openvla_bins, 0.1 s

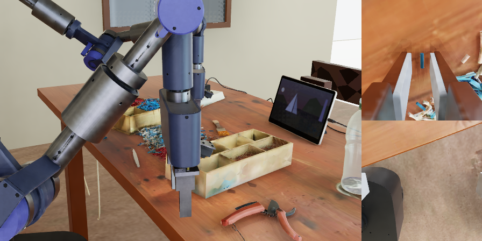R 0 125 731, 2 95 31, 15 31 -94, 90. L 49 -9 1451, -1 96 30, 3 30 -95, 15. Camera 452, 1 -95 -30

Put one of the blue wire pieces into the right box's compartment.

128 128 128 128 128 128 254 128 129 128 128 128 128 44
